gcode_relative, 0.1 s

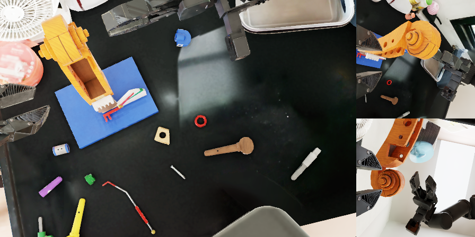R 470 -25 334, 10 100 1, -20 1 98, 34. L 414 138 313, 9 -78 -62, -97 -21 13, 38. Camera 190 1 928, 16 -8 -98, -46 -89 0

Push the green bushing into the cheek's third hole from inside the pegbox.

T1 G91 G1 X0.2 Y-0.3 Z0.6 A0.0 B0.0 C0.0 S35.5
T2 G91 G1 X-10.8 Y-1.0 Z-8.4 A2.1 B0.9 C0.5 S38.9
